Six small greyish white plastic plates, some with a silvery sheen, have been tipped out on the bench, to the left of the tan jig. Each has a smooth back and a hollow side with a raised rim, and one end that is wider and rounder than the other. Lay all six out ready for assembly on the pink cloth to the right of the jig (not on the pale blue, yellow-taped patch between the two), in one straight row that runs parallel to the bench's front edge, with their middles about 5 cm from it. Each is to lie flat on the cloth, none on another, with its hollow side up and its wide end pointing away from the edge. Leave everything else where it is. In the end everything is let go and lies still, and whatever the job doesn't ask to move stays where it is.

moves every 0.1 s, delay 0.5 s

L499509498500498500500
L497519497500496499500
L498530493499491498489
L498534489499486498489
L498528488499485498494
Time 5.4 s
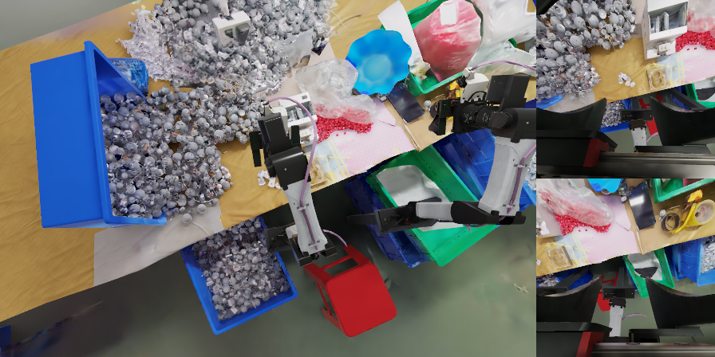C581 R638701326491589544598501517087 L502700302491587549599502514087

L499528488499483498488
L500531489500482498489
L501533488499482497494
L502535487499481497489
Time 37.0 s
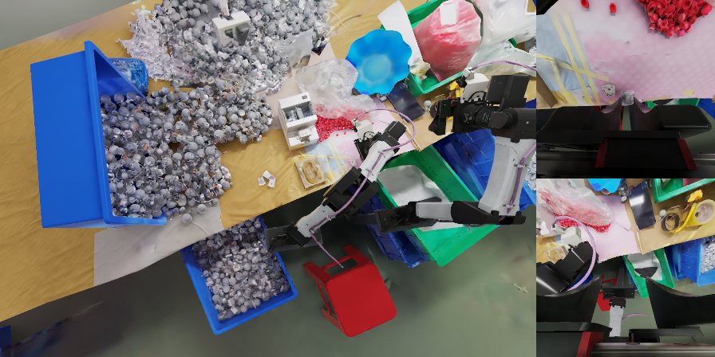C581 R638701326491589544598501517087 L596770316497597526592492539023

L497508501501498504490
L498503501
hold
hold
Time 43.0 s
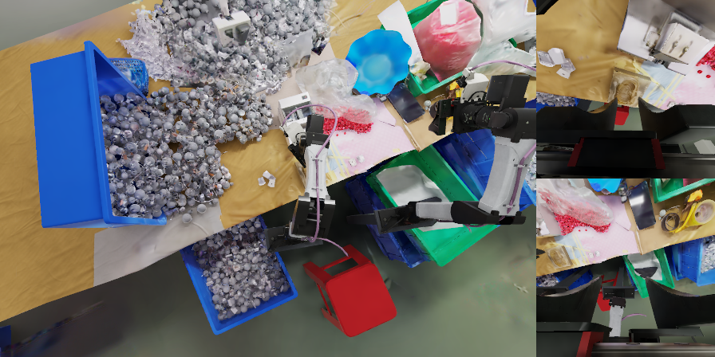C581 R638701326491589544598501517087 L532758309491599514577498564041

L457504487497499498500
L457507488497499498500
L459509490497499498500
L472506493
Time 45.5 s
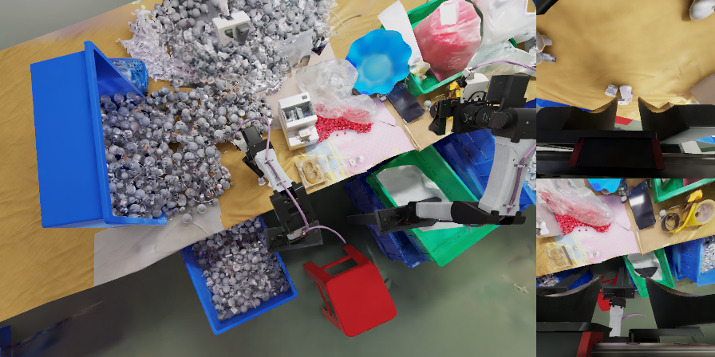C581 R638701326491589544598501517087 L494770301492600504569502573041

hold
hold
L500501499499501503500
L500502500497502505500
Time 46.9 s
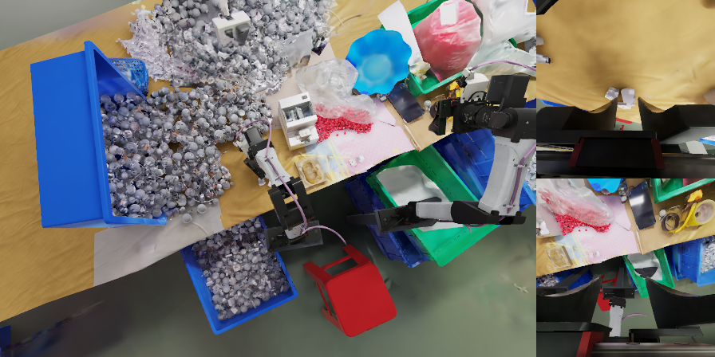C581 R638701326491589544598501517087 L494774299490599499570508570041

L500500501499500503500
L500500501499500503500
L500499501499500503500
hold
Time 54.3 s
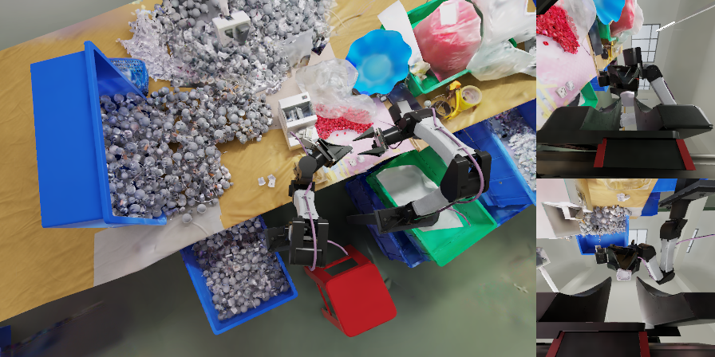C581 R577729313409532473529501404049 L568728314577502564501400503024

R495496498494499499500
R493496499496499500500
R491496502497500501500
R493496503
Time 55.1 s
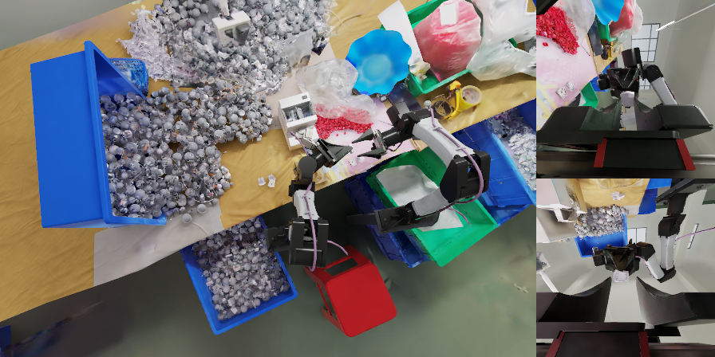C581 R575729311410531470530494405049 L568728314577502564501400502024

R498501500496500499500
hold
R500501501
R500501502
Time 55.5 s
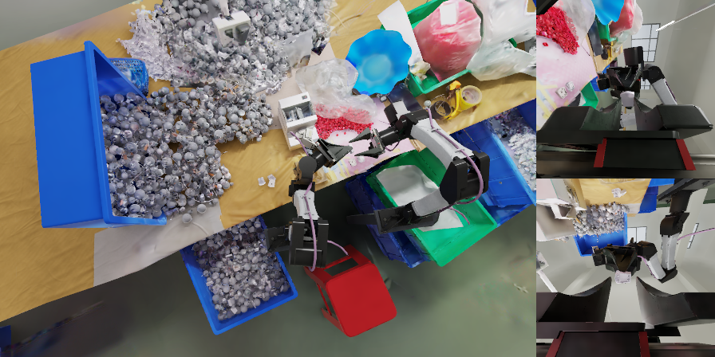C581 R572728311410530470530496405049 L568728314577502564501400502024

R500501502
R499501502
R499501503
R499502503
R499501503
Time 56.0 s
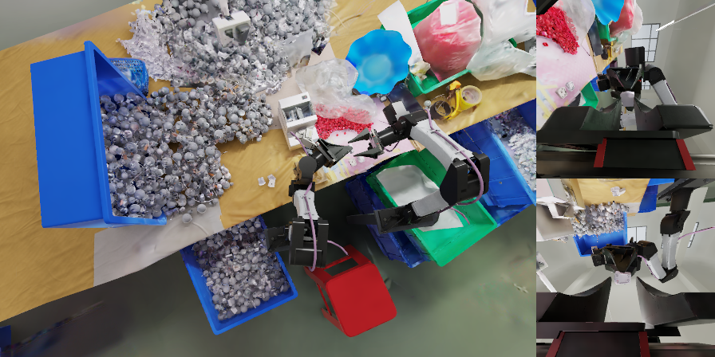C581 R572727311410530469530494405049 L568728314577502564501400502024

R500501502
hold
hold
hold
hold
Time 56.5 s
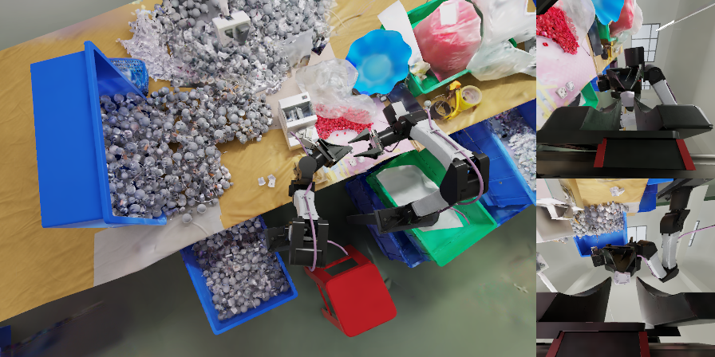C581 R572728311410530469530493405049 L568728314577502564501400502024

R500500500500500500473
R500500500500500500473
R500500500500500500484
R500500500500500500491
R500500500500500500491
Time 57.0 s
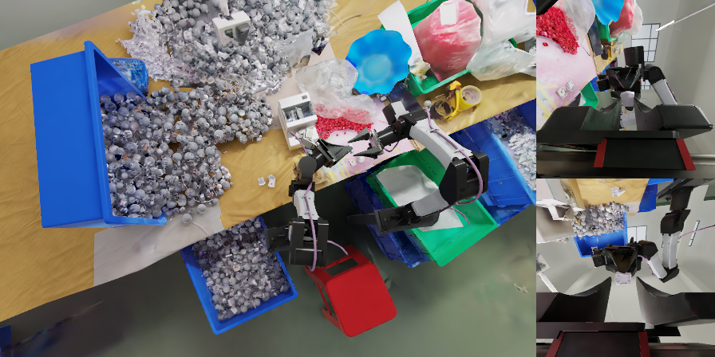C581 R572728311410530469530493405043 L568728314577502564501400502024

R500500500500500500491
hold
hold
hold
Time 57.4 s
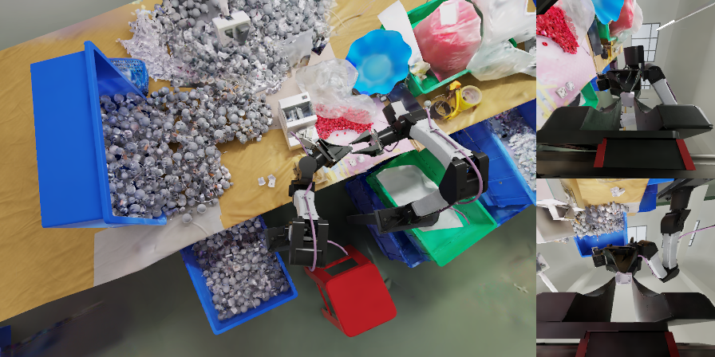C581 R572728311410530469530493405031 L568728313577502564501400502024

hold
L499500501500500500528
L499500500500500500528
L499500500500500500519
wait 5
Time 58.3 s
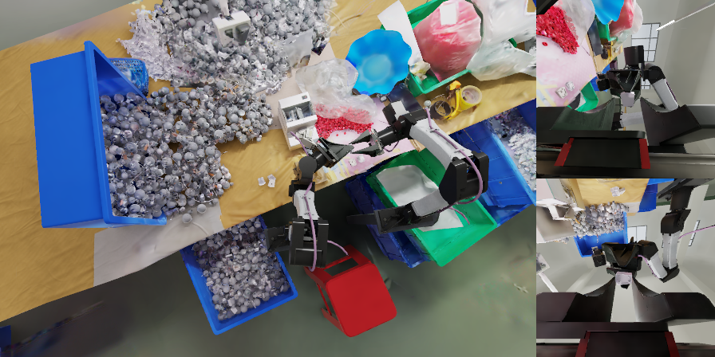C581 R572728312410530469530493405031 L568728313577502564501400502051

R506501502 L494500498
R513502504 L488501496
R523506509504500496490 L476503493499500504500
R532509513509500493490 L469505488497502507500
R537514514515498486490 L467505485498504513500
R539518512517496480490 L469502485500506517500
R540522510516495476490 L469495488505507521495
R541525509514495473490 L467490491510508523495
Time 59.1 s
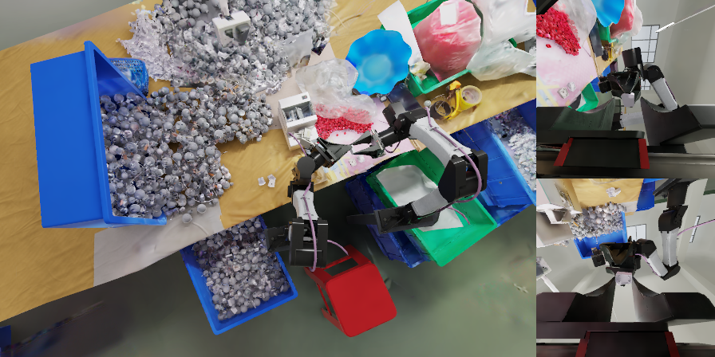C581 R575728312410530467530486406031 L565729314575504566502400504051

R542527508513495472490 L464493492511509526500
R542526508513495471490 L461497494511510528500
R532520505509496478490 L472496500514509522500
R532518505509497478490 L469501502513509523500
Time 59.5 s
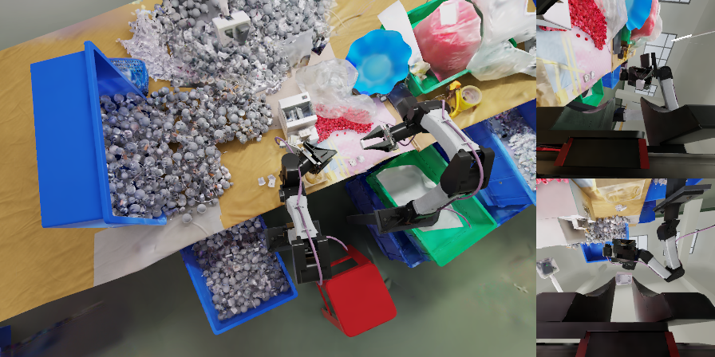C581 R586730317416546472528494404031 L552735308573527563513404526049

R535518506510497477490 L464507498506506524500
R530514506509498481490 L469506502505504520500
R533514508511498479490 L465508502505505522500
R536515510513498477490 L462510498500504523500
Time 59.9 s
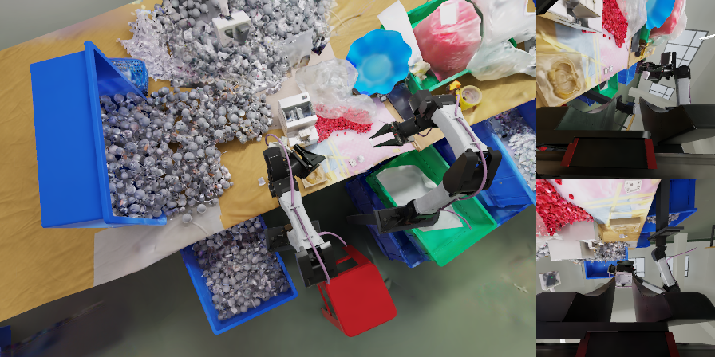C581 R597737320432569476531497405031 L541735304569544558536410526046

R530510509512499481490 L467508501501503519500
R533511509512499479490 L465510500500503521494
R536514509513499476490 L461512497497503523494
R531511507510499480490 L468509499498502518500
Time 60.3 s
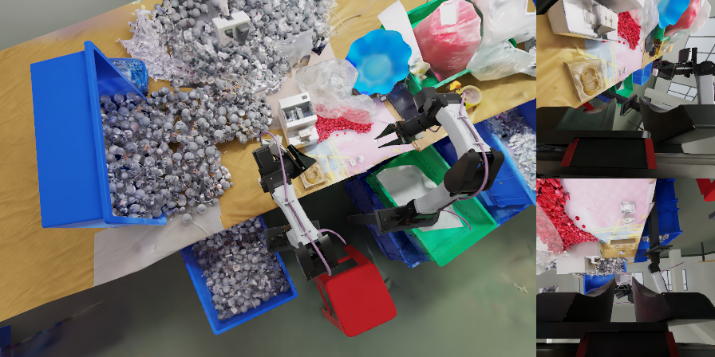C581 R603742321443579477532496405031 L533737302563555555550417525046

R534513504509500478490 L464511498497502520500
R537518505510500476490 L461513495495501521500
R532515502508500480490 L468509497496501517500
R534516500507501478490 L465512496494501519500
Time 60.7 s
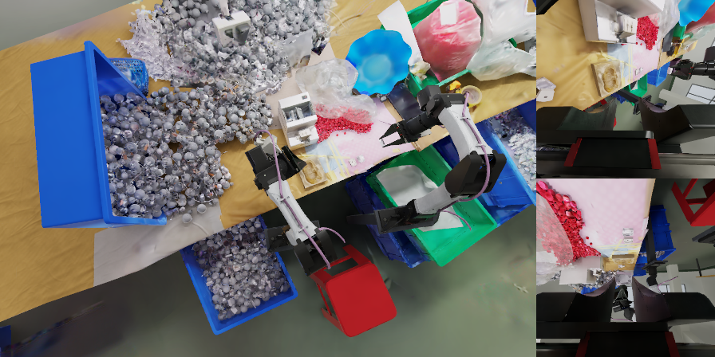C581 R610746324458590485535500406031 L523741300552568551566430527041

R537520503509501476490 L461514495493501521500
R531515501507501479490 L468511496494500517500
R533516500507501478490 L465513496494500519500
R535519503509501475490 L461516496494500521500
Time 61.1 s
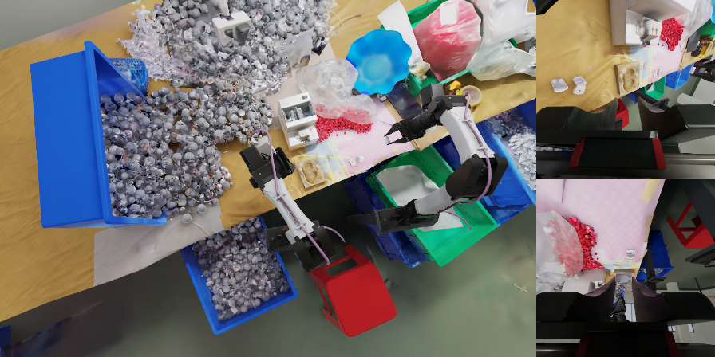C581 R618751327476597494537503407031 L513746299537580547580447529041

R529515500507501479490 L468513496495500517500
R528517498507501477490 L469519492492500517500
R529519501509501476490 L468525490491499519500
R525515500508501479490 L475523490491499515500
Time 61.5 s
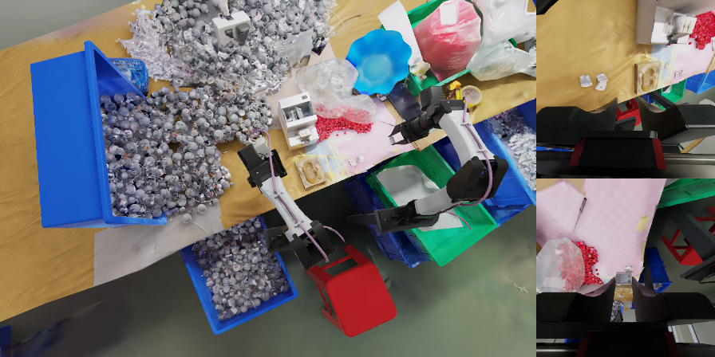C581 R625757330493600501538504408031 L504750297522588541588464530041

R523514497506502482490 L481525488490499512500
R520513498506503485490 L485525491492500511500
R518513498505503486490 L488526492493500510500
R516510498505503487490 L492523492493500508500
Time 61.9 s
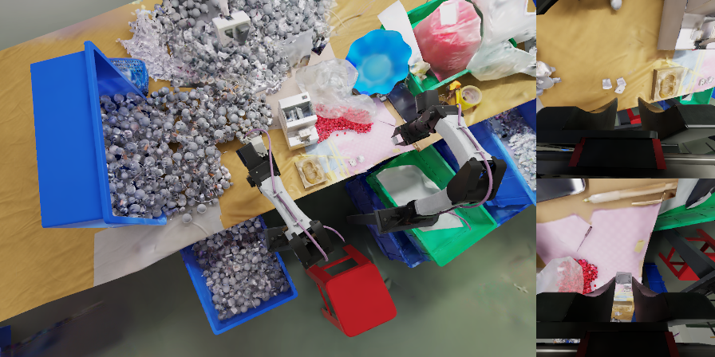C581 R631764331510599509541504409031 L495755297504592538593483531041

R514506498504502489490 L495516494494501505500
R512506496502502492490 L497514495495501503500
R511506497502503493490 L499514497497501502500
R509507497502503494490 L501514497497501501500
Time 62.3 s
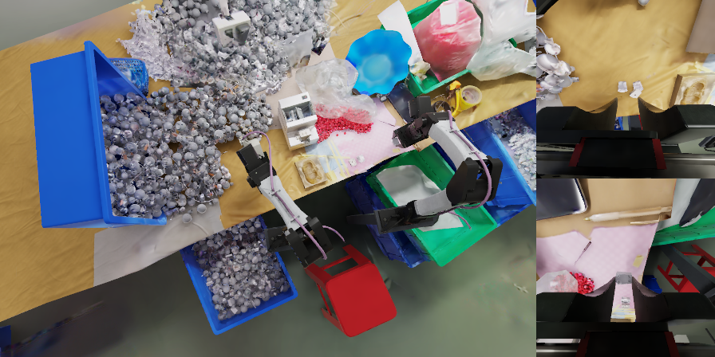C581 R634769331520597513541504409031 L490761295492594534594496533041

R509509496501502494490 L503514496497501499500
R509509495501502495490 L503514497497501499500
R508510495500502495490 L503514498
R508509494500502495490 L502512498
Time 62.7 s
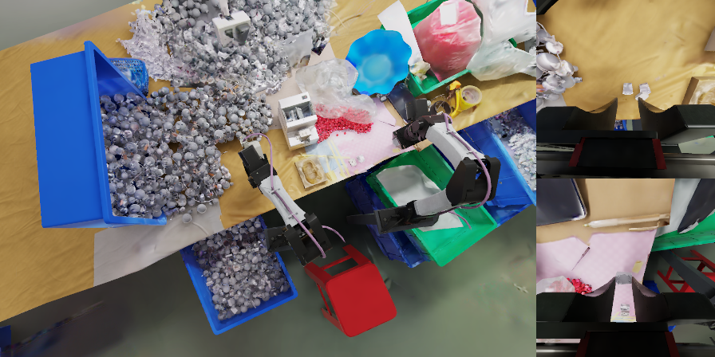C581 R635771332523596515542504409031 L488764294489594532594500533041

R508508495500502495490 L503509498
R508507494499502495490 L503506498
R508506495499502495490 L502505498
R508506495500502495490 L502505498
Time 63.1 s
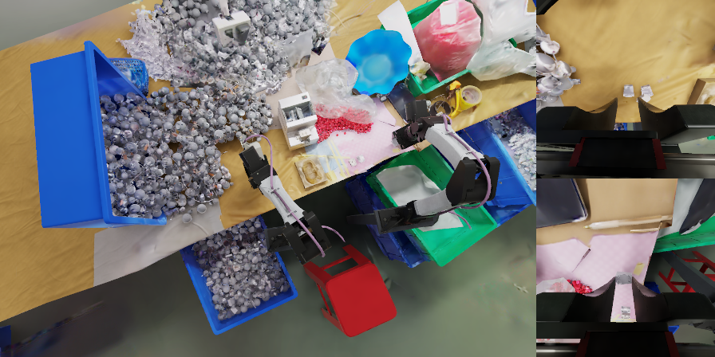C581 R635772332524596516541505409031 L488768294489594531594501533041

R508505495500502495490 L502505498
R507504496500502495490 L502504499
R505501498500502496490 L501502499
R503500500
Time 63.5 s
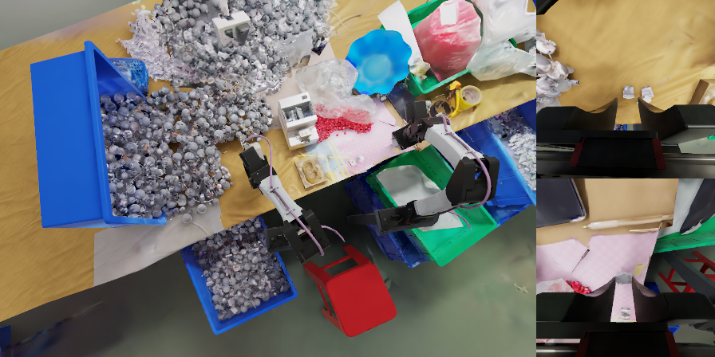C581 R635773332524596516541505409031 L488768294489594531595501533041

hold
hold
hold
hold
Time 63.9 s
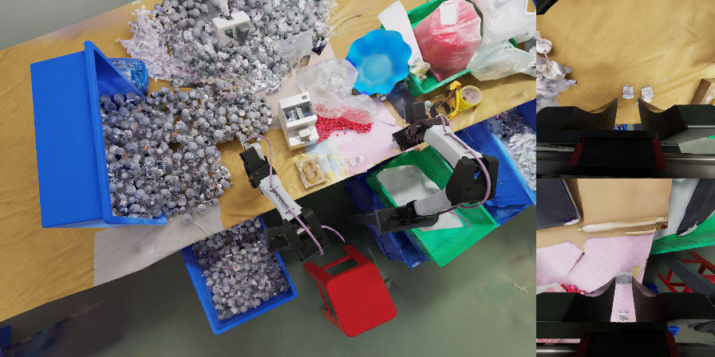C581 R637774331528595515540503408031 L489769294489595530595501532041

hold
R499503500 L501502500
R498506501499500501490 L501504500499500499500
R498507501 L500509500498500498500
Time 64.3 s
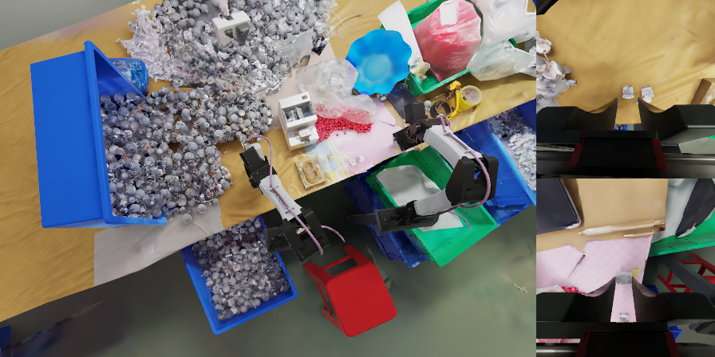C581 R637774331529594515539503408031 L489770294489595530595501532041

R499506501 L500511501497499498500
R499505501 L500511501498499498500
R499504501 L499509501498499499500
R499503500 L500506501
R499502500 L500506501499499499500
L500507501499499499500
L500508501498499498500
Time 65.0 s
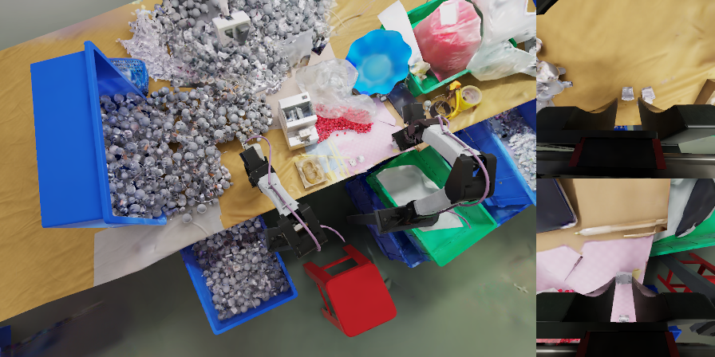C581 R637776331529595514539502408031 L489774293492596526595500532041

L500506501
L500502502
L499498503
L499498503
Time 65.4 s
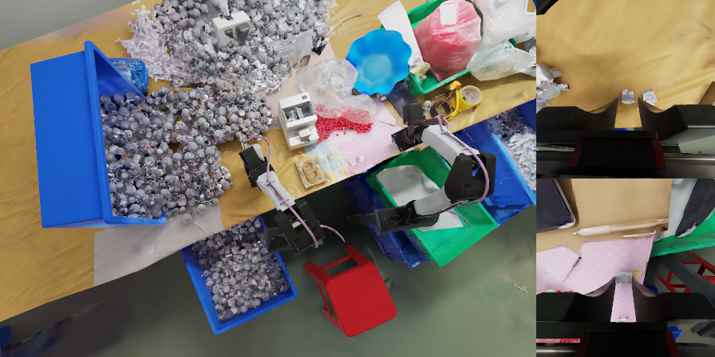C581 R637777331529595514539502408031 L489776293492597525595500532041

L498498503
L499498503
L499498503
L498498503
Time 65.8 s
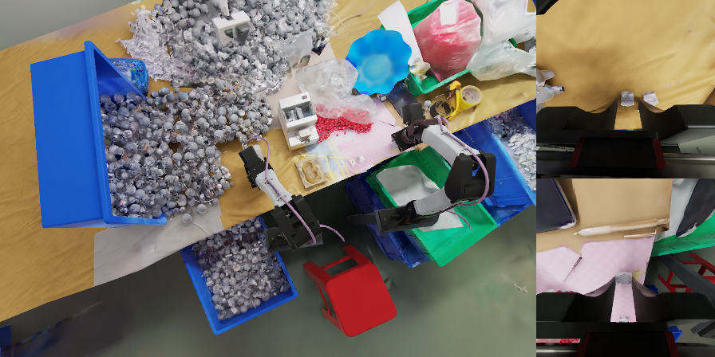C581 R637777331529595515539502408031 L489778293494597522595499532041

L498498503
L498498503
L498498503
L498498502
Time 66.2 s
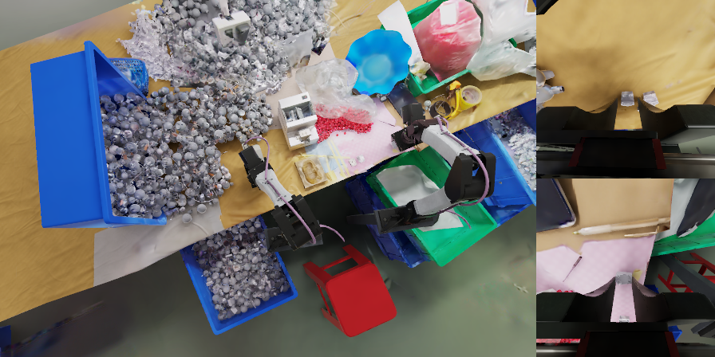C581 R637777331528595515539502408031 L489778293494597522595499532041

L498498502
L498498502
L499498502
L499499502
hold
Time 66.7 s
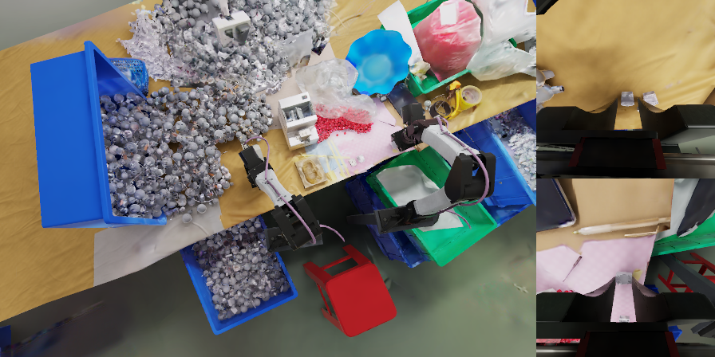C581 R636777331528595515539502408031 L489778293494597522595499532041

hold
hold
hold
R500500500499500500524 L500500500500501500474
R500500500499500500524 L500500500500501500474
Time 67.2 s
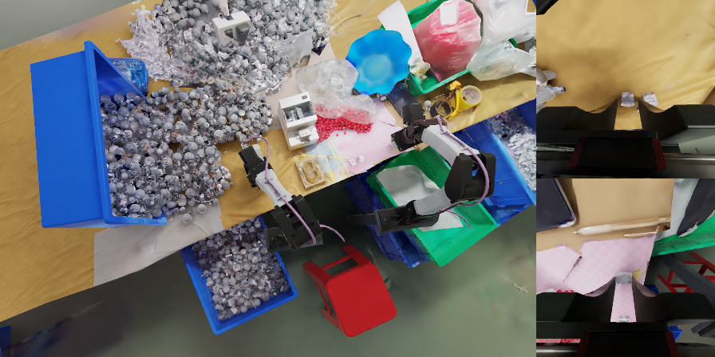C581 R636777331528595515539502408031 L489777294493597523594499533041

R500499501499500500517 L500500500500501500485
R499498501 L500500500500500500491
R499498502 L500500499500500500491
R500497503 L500500500500500500491
R500497503
R499497503
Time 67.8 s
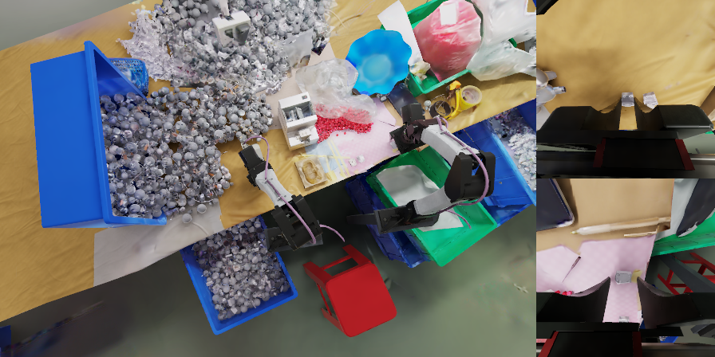C581 R637777331528595514539501408054 L489777294493597523594499533025

R499493504502500500500
R500489503503500501500
R500484502505500501500 L500495500501500501490
R499478503507500501500 L500491499502500502490
R502470503506500501500 L500484500504500503490
R506467503505500500500 L500478500505501503490
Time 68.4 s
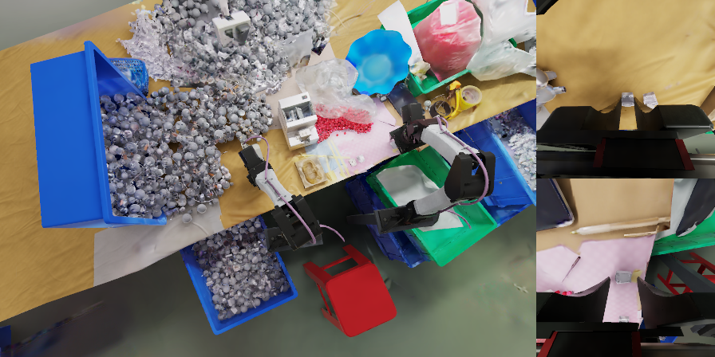C581 R636777331528595513539501408054 L489777294493597523594499533025

R516465506505500500500 L504478499504502502490
R527463509505500500500 L507479500502503501490
R531465508504499500500 L509481502501504501490
R533468508504498500500 L513482505502509501490
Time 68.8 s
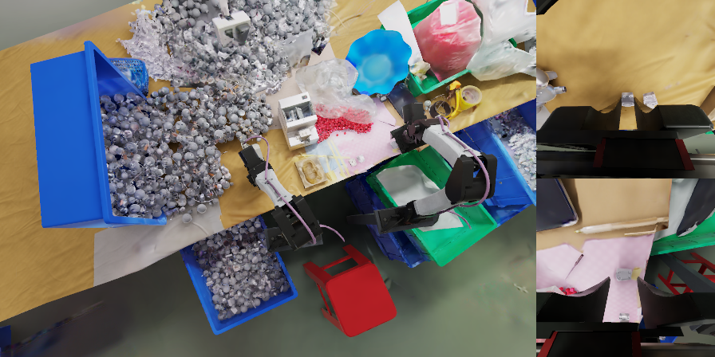C581 R636773330528595515539503408054 L489776294492597525594499533025

R535470506504497500500 L517484505502512501490
R536472505503497500500 L519485505501515501490
R532473505503496500500 L525485507501520501490
R527475505503496500500 L530485508502524501490
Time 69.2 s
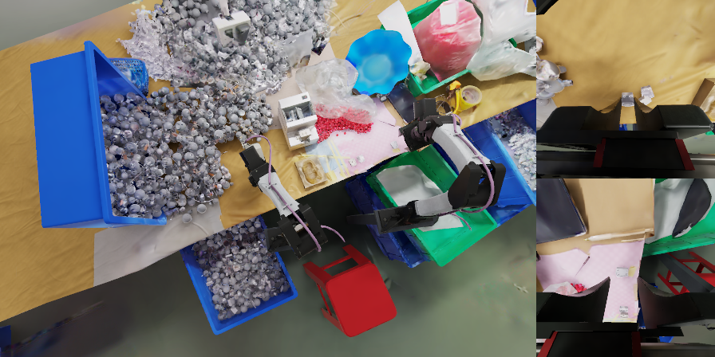C581 R644764331528595515537504407054 L490770294492596526595500531025

R516482503503496500500 L535486509502526501490
R507488502503496500500 L536487509502527500490
R501492501502497500500 L537488509502528499490
R500492500 L537489508502528499490
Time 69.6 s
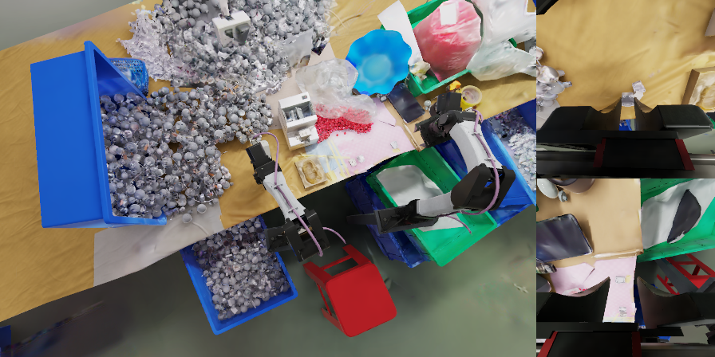C581 R657757333528595516536505407054 L497766295495596527599501515025

R501492501 L538490508502528499490
R501492501 L538490507502528499490
R501492501 L538491507501528498490
R501493501 L538492506501528498490
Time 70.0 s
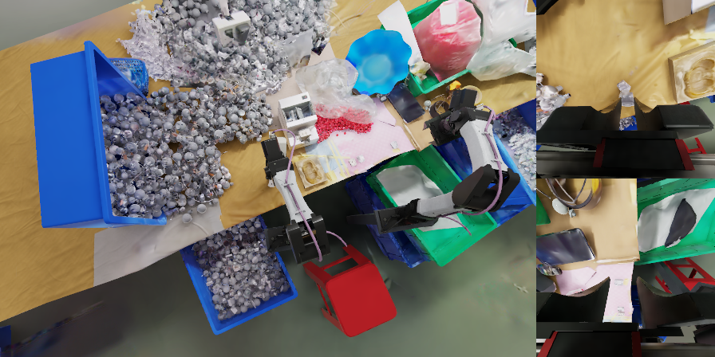C581 R659755333527595516539505408054 L506763298500596527600502491025

R501495501 L539493506501528498490
L539496504499528498490
L539498504498528498490
L538499504498528499490
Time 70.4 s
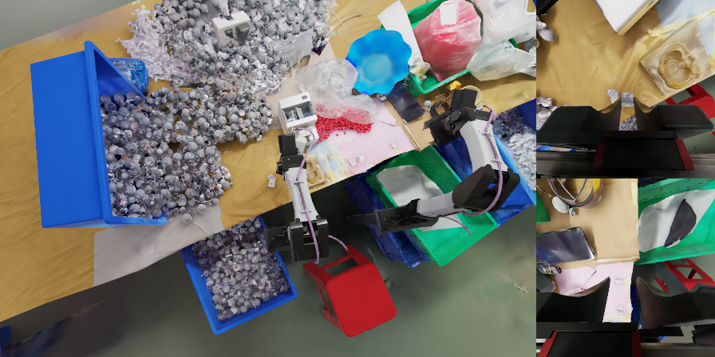C581 R659754333527595517539506408054 L519761302508596527591503460025

L539499503498528499490
L538498503498529498490
L538498503499529498490
L538499503499529498490
